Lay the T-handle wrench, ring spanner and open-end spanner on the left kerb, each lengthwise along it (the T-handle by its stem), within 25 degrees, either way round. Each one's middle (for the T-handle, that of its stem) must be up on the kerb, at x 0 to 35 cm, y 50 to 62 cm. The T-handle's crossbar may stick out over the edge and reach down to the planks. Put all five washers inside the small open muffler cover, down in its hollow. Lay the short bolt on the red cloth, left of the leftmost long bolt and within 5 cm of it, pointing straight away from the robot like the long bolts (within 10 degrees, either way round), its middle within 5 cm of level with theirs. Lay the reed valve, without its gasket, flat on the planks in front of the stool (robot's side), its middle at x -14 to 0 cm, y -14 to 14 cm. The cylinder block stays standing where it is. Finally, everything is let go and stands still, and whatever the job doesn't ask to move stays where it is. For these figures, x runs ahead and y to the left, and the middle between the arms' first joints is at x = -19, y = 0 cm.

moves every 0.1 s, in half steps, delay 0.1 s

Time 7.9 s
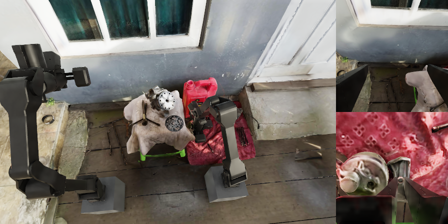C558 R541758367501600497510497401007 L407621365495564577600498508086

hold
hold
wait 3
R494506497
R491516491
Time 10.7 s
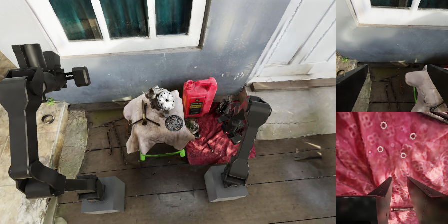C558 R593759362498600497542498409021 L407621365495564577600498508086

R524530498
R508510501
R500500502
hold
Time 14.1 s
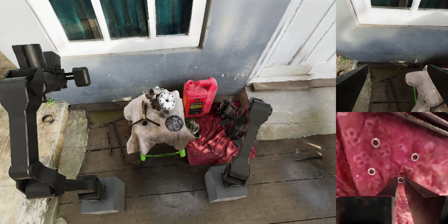C558 R595766362498600496542498409007 L407621365495564577600498508086

R459418505500508500500
R419450507500514500500
R391486509502518500500
R377504505500520500500
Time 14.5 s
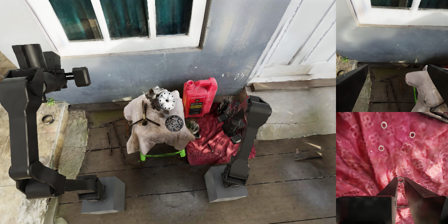C558 R584756363498600496535497407007 L407621365495564577600498508086

R379502510502520500500
R377502507500520500500
R377504507500520500500
R389506507500518500500
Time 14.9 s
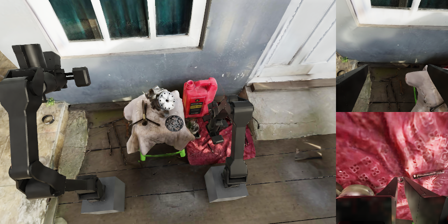C558 R557757365500600497520497402007 L407621365495564577600498508086

R403508508502516500500
R433512504500512500500
R455514504500506502500
R474518502
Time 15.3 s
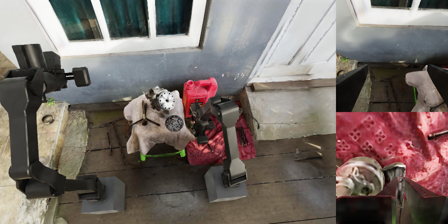C558 R544759365501600497512497401007 L407621365495564577600498508086

R476520500
R486512501500500500515
R494504499500500500515
R498498502500500500509
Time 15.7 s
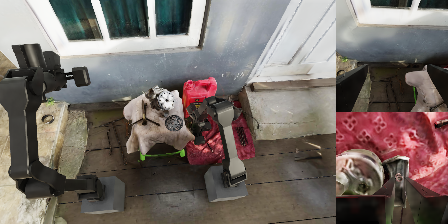C558 R541762365501600497512497401019 L407621365495564577600498508086

R498500500
hold
hold
hold
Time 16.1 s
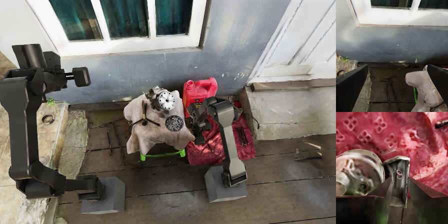C558 R541762365501600497512496401022 L407621365495564577600498508086

R510482499500494500500
R522464498500490500500
R560466497500480500500
R591476496500472500500
R613488496500468500500
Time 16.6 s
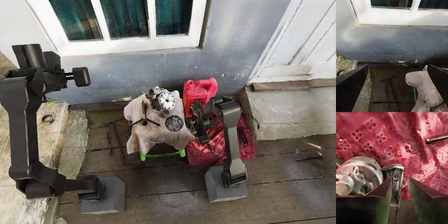C558 R549757365500600496521496402022 L407621365495564577600498508086

R617494494500468500500
R621500494500468500500
R621500492502468500500
R621498494502466500500
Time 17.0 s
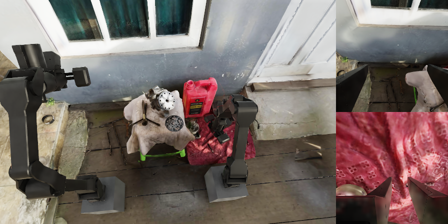C558 R574756364499600496545497411022 L407621365495564577600498508086

R621500494500466500500
R615512496500470500500
R609526493500476500500
R581536497500486500500
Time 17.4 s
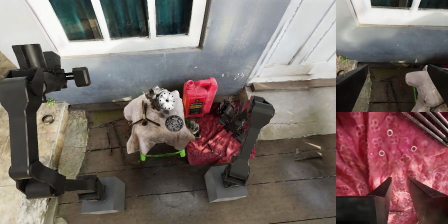C558 R597758363498600496562499421022 L407621365495564577600498508086

R554540499
R522526502
R508508501
hold
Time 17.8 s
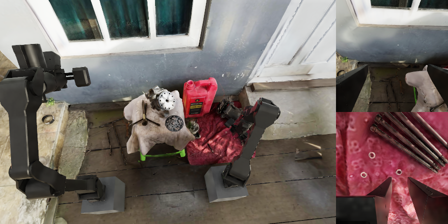C558 R603763363498600497563499423022 L407621365495564577600498508086

hold
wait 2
R500510500
R502518498
R502524498
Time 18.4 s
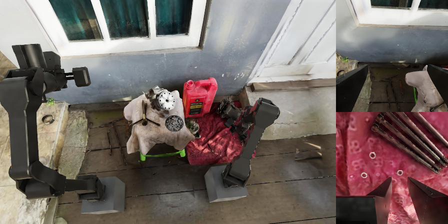C558 R603765363498600497564499423022 L407621365495564577600498508086

R504528498
R502522500
R500514500
R502508500
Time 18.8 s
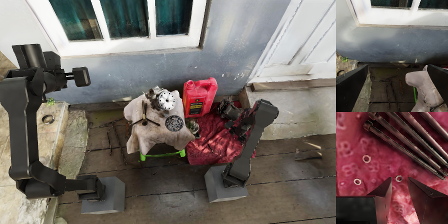C558 R604769362498600497563499423022 L407621365495564577600498508086

R500506500
R500504500500500500484
R500502500500500500484
R502502496
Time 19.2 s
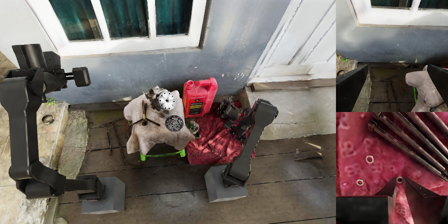C558 R603769363497600498564500423009 L407621365495564577600498508086

R502502496
R502502496
R502502496
R502502496
R500502498
R500502496
R502502496
R502502496
hold
R502502496
R502502496
hold
R500478498
R500454498
R474432504500508500500
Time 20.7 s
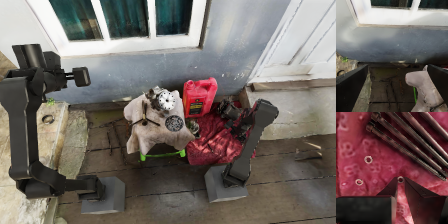C558 R604765363498600497564499423007 L407621365495564577600498508086

R446424503500516500500
R405454508502526500500
R379488510502532500500
R365504508500536500500
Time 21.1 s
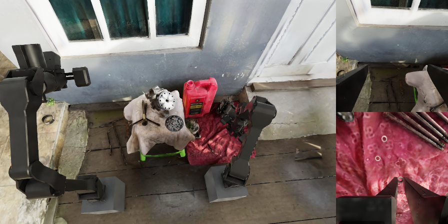C558 R591756363499600496553498415007 L407621365495564577600498508086

R369502509500536500500
R369502509500536500500
R369504509502536502500
R379506508500532502500
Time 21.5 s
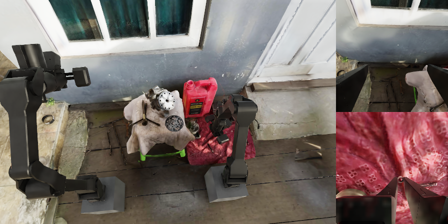C558 R562757364500600497527497404007 L407621365495564577600498508086

R391506507500530500500
R421510505500520500500
R449514504500512500500
R472518502
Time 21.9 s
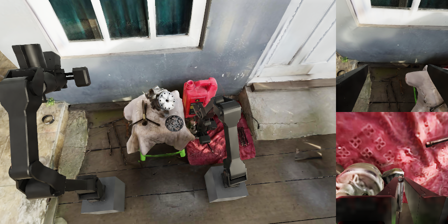C558 R547759365500600496513496401007 L407621365495564577600498508086

R474520502
R484512501500500500515
R494504501500500500515
R500500502500500500509
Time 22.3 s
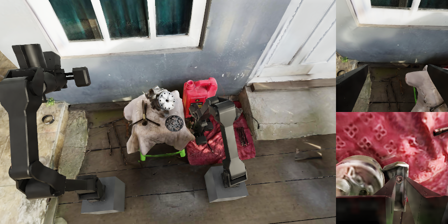C558 R543762365500600496512496401024 L407621365495564577600498508086

hold
hold
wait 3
R510480501500522500500
R520462502500546500500
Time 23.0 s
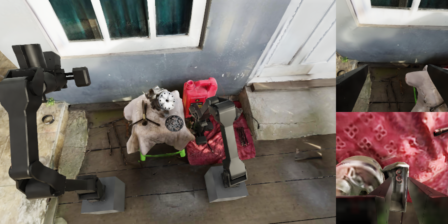C558 R544761366500600497509497400022 L407621365495564577600498508086

R542464508502568500500
R560478507500578500500
R571490512502582500500
R575494510500582500500
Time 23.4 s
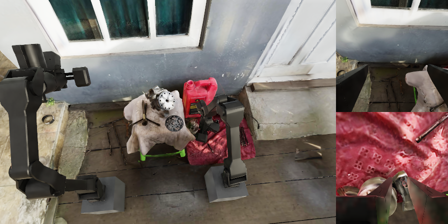C558 R555756366500600497457497410022 L407621365495564577600498508086

R578498509500582500500
R577498513500582500500
R577500513500582500500
R577500513502582500500
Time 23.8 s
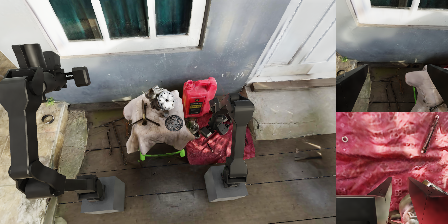C558 R570755367500600497415498447022 L407621365495564577600498508086

R577500511502582500500
R577500511500582500500
R575510510500576500500
R573520510500570500500
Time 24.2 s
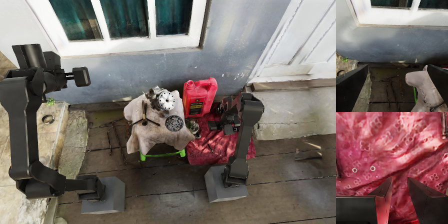C558 R582756369500600497400500495022 L407621365495564577600498508086

R560536507500540500500
R547544508500512500500
R524530504
R510508503
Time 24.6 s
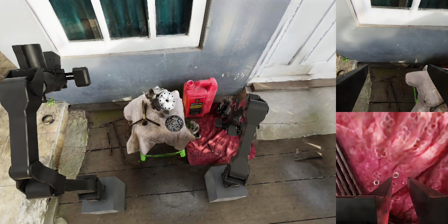C558 R593763369499600496402500518022 L407621365495564577600498508086

hold
hold
hold
R500508504
R500518504
